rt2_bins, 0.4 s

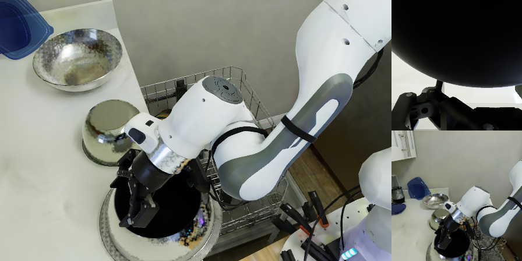R 529 -265 103, 64 -7 -77, 10 99 0, 88. Camera 521 89 759, -27 -56 -79, -90 43 0

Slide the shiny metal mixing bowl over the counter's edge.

0 125 127 170 149 121 125 1
